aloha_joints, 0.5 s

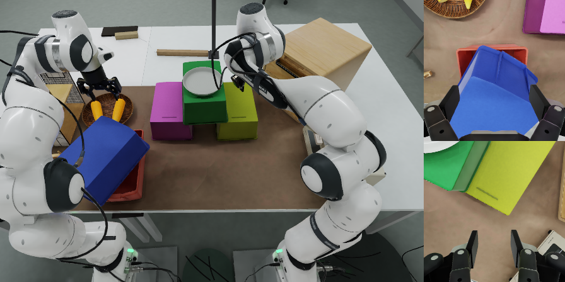R joints 13 5 11 -83 -10 92 -7, 561 -173 368, 11 -7 -99, 53 -84 12, 42. L joints 0 -7 -2 -100 -1 91 -2, 507 391 353, -2 0 -100, 3 -100 -1, 87. Camera -192 -17 1078, 56 -1 -83, -2 -100 0
[0.004, -0.124, -0.040, -1.739, -0.018, 1.583, -0.026, 0.99, 0.220, 0.087, 0.189, -1.456, -0.179, 1.602, -0.114, 0.48]

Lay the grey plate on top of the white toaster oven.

[0.004, -0.124, -0.040, -1.739, -0.018, 1.583, -0.026, 1.00, 0.401, 0.260, 0.314, -1.355, -0.449, 1.745, -0.302, 0.37]
